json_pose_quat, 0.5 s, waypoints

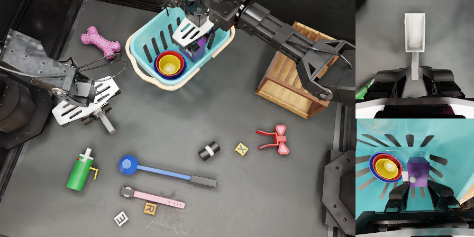R 285 13 66, 2 -3 -100, 87 -49 3, 49. L 30 216 59, 0 0 -100, 75 -66 0, 27. Camera -115 -29 700, 28 8 -96, 24 -97 -1
{"right": {"position": [0.285, 0.013, 0.066], "rotation": [0.017, 0.864, 0.504, 0.003], "gripper": 0.049}, "left": {"position": [0.030, 0.216, 0.059], "rotation": [0.002, 0.911, 0.412, 0.000], "gripper": 0.027}}

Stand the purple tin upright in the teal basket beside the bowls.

{"right": {"position": [0.287, 0.016, 0.065], "rotation": [0.013, 0.866, 0.500, 0.011], "gripper": 0.007}, "left": {"rotation": [0.002, 0.911, 0.413, 0.000]}}
